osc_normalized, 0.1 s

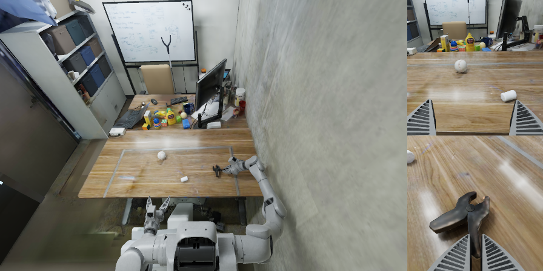R 627 -176 36, 30 57 -77, 88 -47 0, 15. L 338 278 191, 93 4 -38, 3 -100 -4, 119. Camera -113 -42 1262, 68 2 -73, 0 -100 -3

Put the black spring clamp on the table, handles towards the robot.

[0.006, 0.131, 0.066, 0.002, -0.002, -0.049, 1.00, 0.000, 0.000, 0.000, 0.000, 0.000, 0.000, -0.98]
